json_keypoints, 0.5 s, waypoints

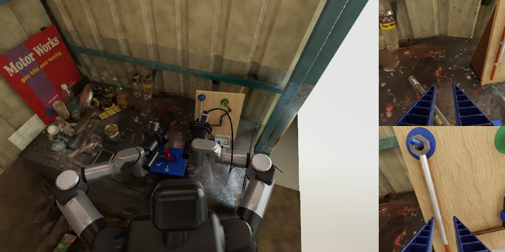R 616 -162 199, 96 -18 -21, -21 -97 -15, 30. L 566 56 184, 89 -34 -30, -36 -93 0, 26. Camera -115 -40 1040, 63 -4 -78, -6 -100 0
{"right": {"points": [501.0, -140.6, 224.3, 621.7, -137.4, 202.8, 611.2, -185.7, 195.1]}, "left": {"points": [459.0, 96.9, 219.9, 557.7, 34.2, 184.6, 574.2, 77.4, 184.4]}}

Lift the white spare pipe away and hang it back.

{"right": {"points": [506.1, -129.0, 232.9, 626.1, -125.2, 208.2, 617.3, -174.5, 208.3]}, "left": {"points": [459.0, 97.1, 219.9, 557.8, 34.4, 184.6, 574.3, 77.5, 184.5]}}
